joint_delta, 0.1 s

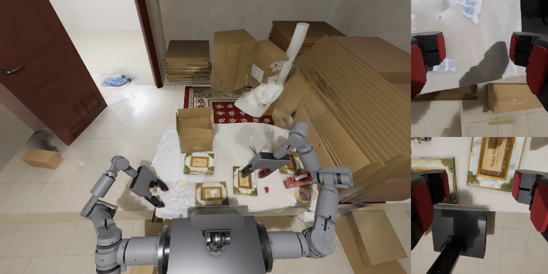R joints 1 56 47 -88 88 125 52, 416 -297 259, 13 16 -98, 2 -99 -15, 106. L joints -127 -52 123 -93 -81 100 57, 368 322 28, -18 -47 -87, -98 14 13, 106. Camera -81 49 1256, 64 -4 -77, -4 -100 2

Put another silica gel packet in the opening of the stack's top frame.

R499504498503499501498499 L508505496489497500500500
